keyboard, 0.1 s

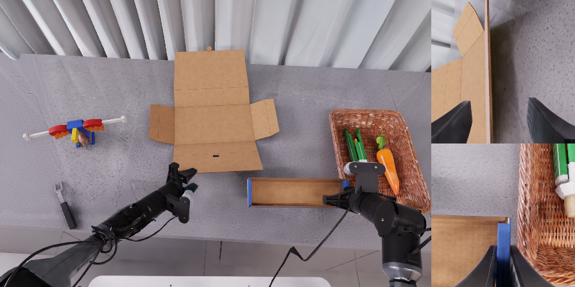R 331 722 263, 0 85 53, 100 1 -1, 8. L -61 786 327, 61 44 65, -1 83 -55, 45. Camera 854, 0 87 49, 100 0 0

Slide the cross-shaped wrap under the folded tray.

R> x8 L> d1 w2 x1
